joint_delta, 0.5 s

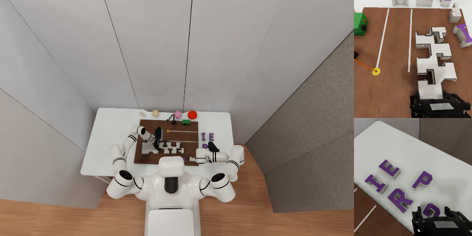R joints 45 89 -158 -109 32 92 144, 277 -268 68, 27 -30 -92, -82 -57 -5, 58. L joints -45 -102 115 51 -70 -67 69, 369 115 37, 2 -35 -94, -100 -6 0, 53. Camera -140 -18 1452, 48 0 -88, 3 -100 1

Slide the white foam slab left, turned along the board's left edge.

R448467427424343463367501 L563571470486456479599498
